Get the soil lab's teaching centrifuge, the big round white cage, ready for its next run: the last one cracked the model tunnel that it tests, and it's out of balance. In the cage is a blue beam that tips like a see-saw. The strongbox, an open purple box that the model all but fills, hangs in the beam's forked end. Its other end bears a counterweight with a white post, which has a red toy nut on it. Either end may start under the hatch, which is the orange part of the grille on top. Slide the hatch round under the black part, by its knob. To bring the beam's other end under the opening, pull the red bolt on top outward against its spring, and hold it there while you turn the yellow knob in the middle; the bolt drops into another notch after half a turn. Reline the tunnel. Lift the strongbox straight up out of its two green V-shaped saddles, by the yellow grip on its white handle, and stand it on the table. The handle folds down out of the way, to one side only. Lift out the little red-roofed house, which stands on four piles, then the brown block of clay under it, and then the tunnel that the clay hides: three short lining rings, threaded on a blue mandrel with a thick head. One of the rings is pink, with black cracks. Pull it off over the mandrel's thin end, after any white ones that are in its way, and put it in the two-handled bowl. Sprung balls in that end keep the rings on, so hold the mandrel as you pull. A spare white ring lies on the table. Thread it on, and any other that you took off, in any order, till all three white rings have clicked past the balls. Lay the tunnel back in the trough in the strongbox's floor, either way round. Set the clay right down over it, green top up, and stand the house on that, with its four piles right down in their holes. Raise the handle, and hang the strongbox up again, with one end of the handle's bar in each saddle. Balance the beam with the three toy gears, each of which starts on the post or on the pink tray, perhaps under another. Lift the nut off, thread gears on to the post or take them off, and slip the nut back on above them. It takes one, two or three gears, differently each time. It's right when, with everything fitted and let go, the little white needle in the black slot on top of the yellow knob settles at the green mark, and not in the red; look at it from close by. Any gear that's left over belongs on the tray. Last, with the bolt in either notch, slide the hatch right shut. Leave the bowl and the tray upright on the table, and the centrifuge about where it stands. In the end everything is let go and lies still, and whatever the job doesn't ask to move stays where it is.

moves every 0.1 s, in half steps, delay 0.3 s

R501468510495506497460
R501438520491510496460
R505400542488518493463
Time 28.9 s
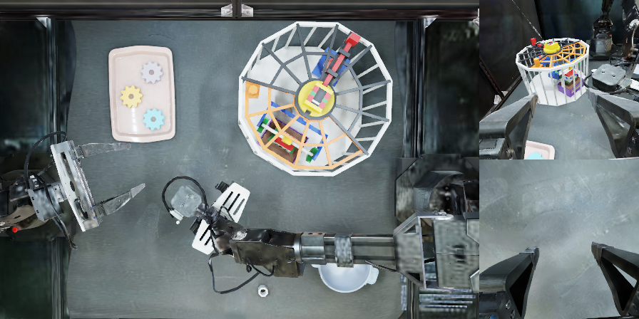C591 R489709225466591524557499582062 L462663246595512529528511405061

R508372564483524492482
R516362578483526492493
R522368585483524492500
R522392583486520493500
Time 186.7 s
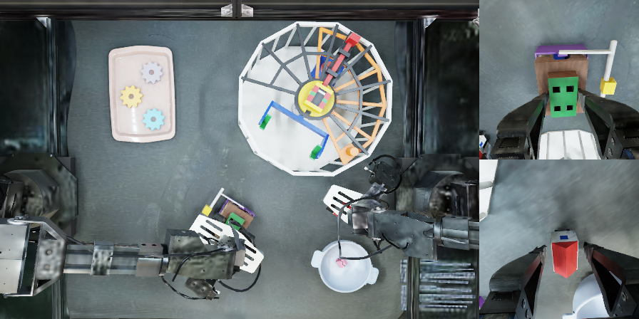C591 R566718219504600500585496448043 L501709210500600501416499554034

L498528501
L496522501
L496518501
L494518502
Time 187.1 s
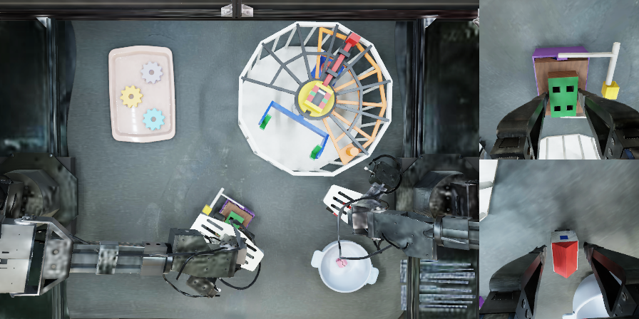C591 R566718219504600500585496448043 L501712210498600502416498554034

L496518501
L496514501
L496508501
L498504501
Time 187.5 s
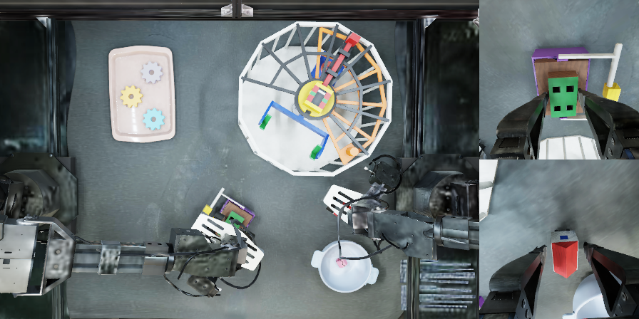C591 R566718219504600500585496448043 L501713210498600502416497554034

L498504501
hold
hold
hold
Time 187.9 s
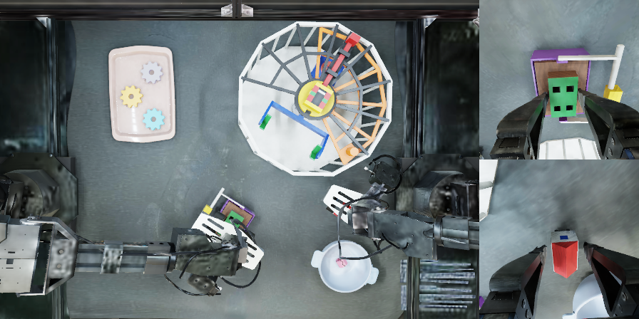C591 R566718219504600500585496448043 L501714210497600502416496554034

hold
R498500501500500500478 L498500501500500500514
R500500500500502500478 L498500501500500500511
R500500500498500501488 L498500501500500500507
R498500501500500500492
R498500501500502500492
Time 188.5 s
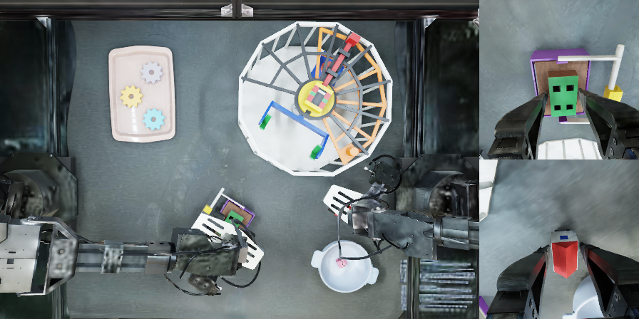C591 R566718219504600500585496448032 L501714210497600502416496554040

R498500501500502500492
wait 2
L494478500499500496500
L487456499498500494500
R492478500500500506490 L466444496492500486500
R485456500499500511490 L445448494487500481500
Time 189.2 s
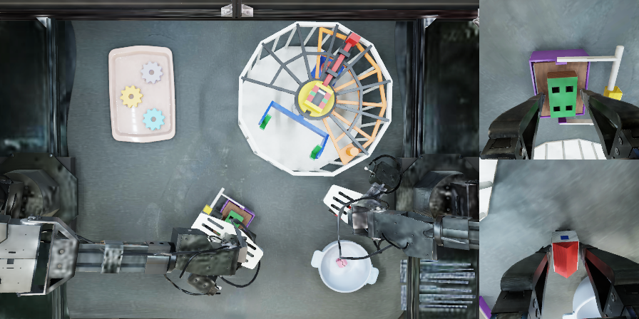C591 R566718219504600500585496447030 L500714210497600502416496554044

R481444499498500515490 L440456493486500479500
R462442496499500511490 L432474493486500479500
R447444493 L426492494484500479500
R438444491500500500490 L424500493484500479500
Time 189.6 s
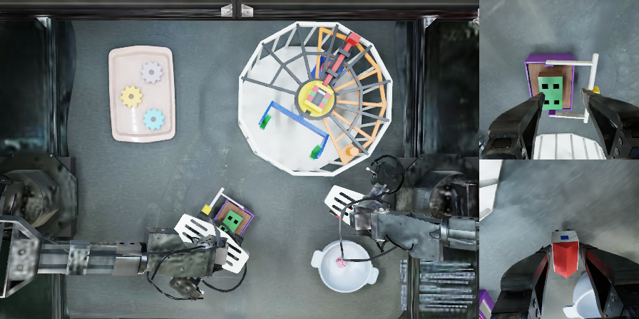C591 R565714219501600499585499447030 L494707210505600497416505554044

R435446490 L426502494486500479500
R433446489 L427504496487500481500
R431446487 L427504496485498481500
R452462490 L448506499489498488500
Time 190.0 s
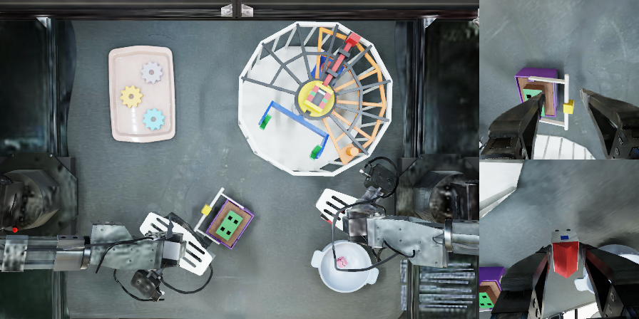C591 R557705218499600499585500447030 L480704208517598488418521554044

R447468489 L469504502492496492500
R435466488502500501490 L480506501495498495500
R431466487 L484506502495498495500
R426480486 L490508503
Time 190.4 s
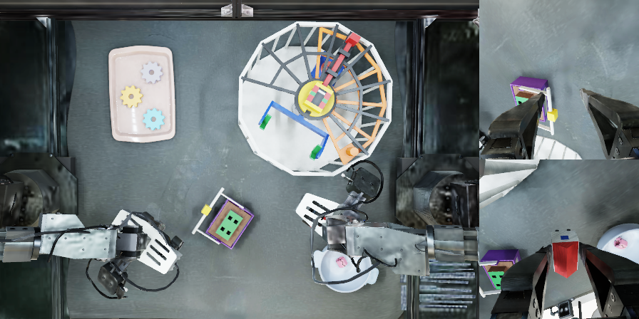C591 R547698217500600499585500447030 L469704206528594481422534552044

R422492485 L497508505
R415500485 L499508504
R439498487 L501508504
R439496487 L501508504
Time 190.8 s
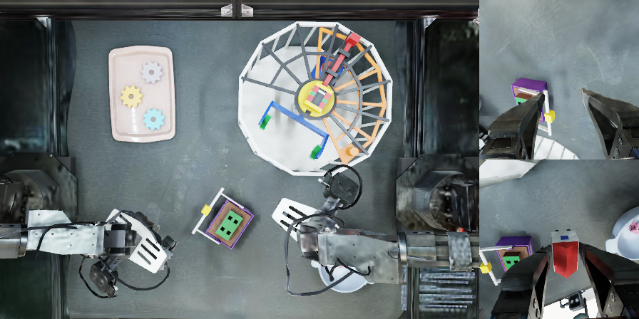C591 R535695215500600500584500446030 L467703206531593478423538551044

R429496488 L499508504
R417498484 L499508504
R441494488 L501506502
R443492488501500502490 L501506502
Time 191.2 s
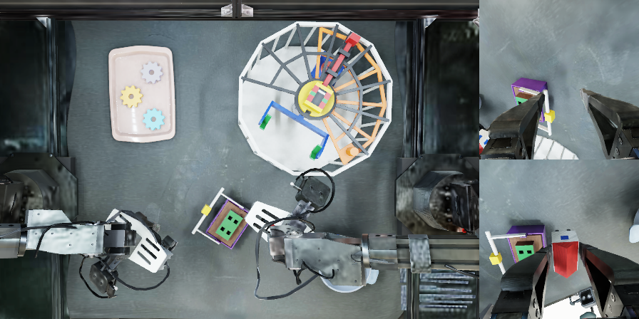C591 R523696213501600500584499446030 L467703206531592478423538551044

R441492487
R441492488
R449490488
R458488490
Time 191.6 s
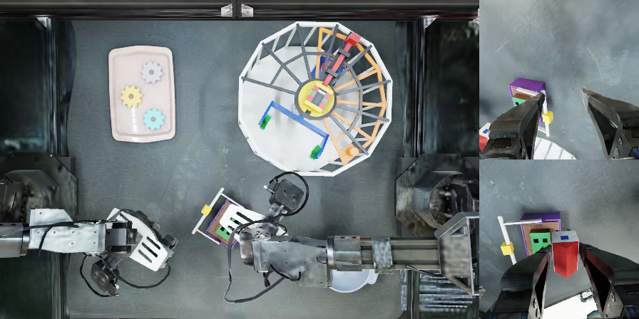C591 R512698212501600500584499445030 L467704206530593478422537551044

R468486490
R479490491
R485494491
R488498493
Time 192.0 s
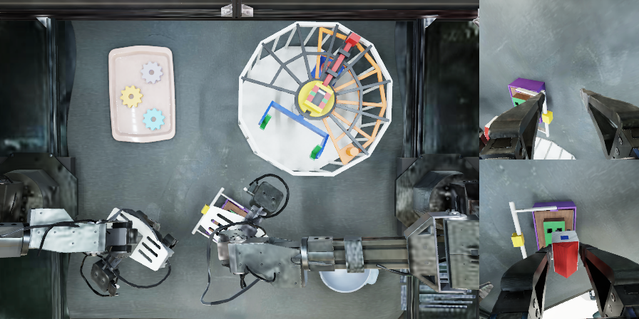C591 R504699211502600500584498445030 L467705207530593478422537551044

R488498493
R490498492501498504490
R490498492
R490490494
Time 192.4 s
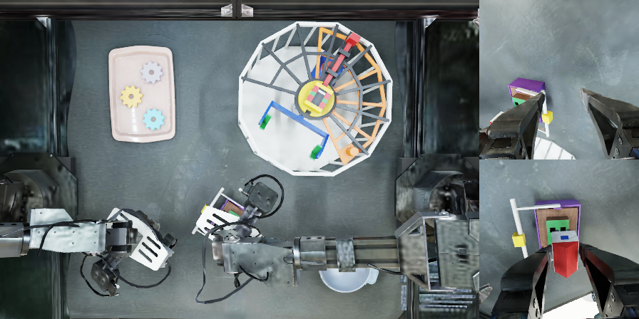C591 R503702210503600500584498445030 L467705207530593478422537551044

R490484494
R493482496
R495482495
R495482495
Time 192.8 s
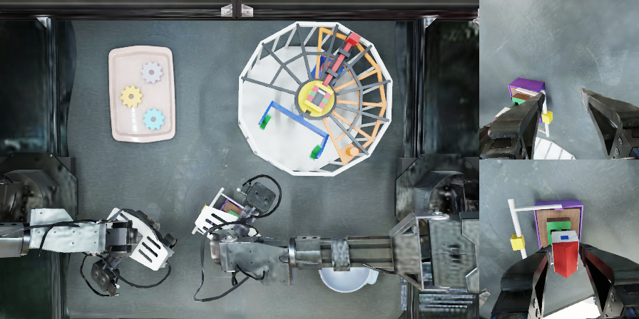C591 R502704210503600500584497445030 L467705207530593478422537551044

R495482495
R495482497
R495482495
R496484499
R496486499
R498490501
R500494500
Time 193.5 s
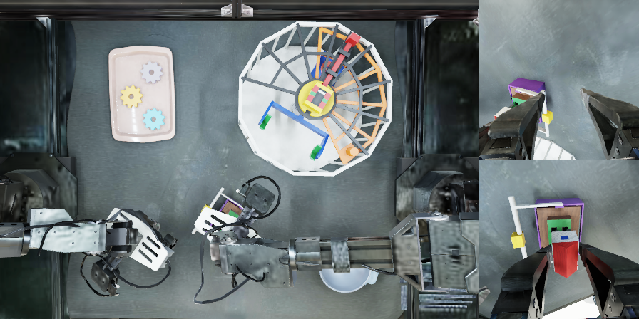C591 R502703210503600501584498446030 L467705207530593478422537551044

hold
hold
hold
hold
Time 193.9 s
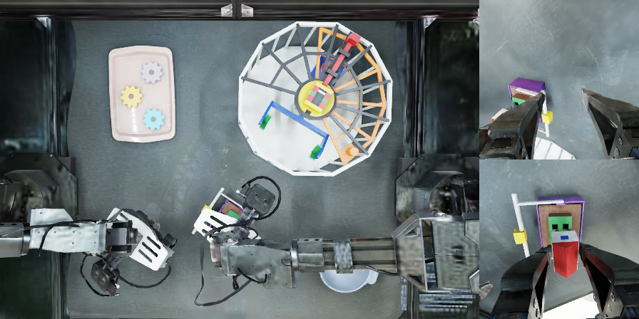C591 R501702209501600500584499446030 L467705207530593478422537551044

R499506502499502498490
R498512507
R496514509501504498490
R498516507
R500516506
R502516506
R502518506
R502518508
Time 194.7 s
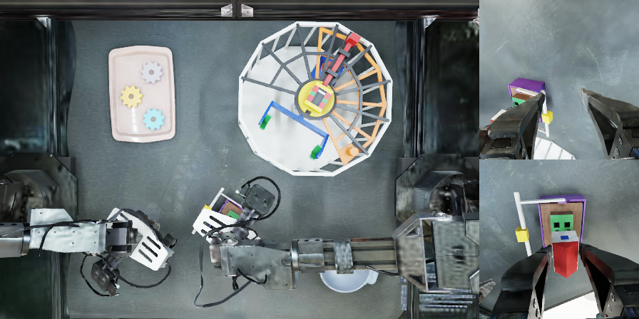C591 R501701209500600501584500445030 L467705207530593478422537551044

R502516506
R502516506
R499510504
R499506504
R499502504
hold
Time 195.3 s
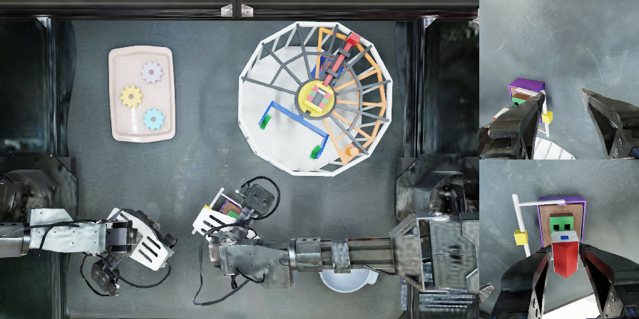C591 R501703210501600501584499445030 L467705207530593478422537551044

hold
hold
hold
R502502499
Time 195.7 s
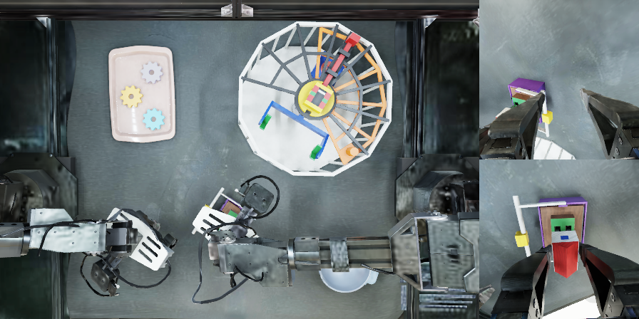C591 R500703210502600501583499445030 L467705207530593478422537551044

R504502501
R504504501
R504504501
R504510501
R504516501499500496490
R504520501
R502516501
R502516499
R501518498499500498490
R502522499
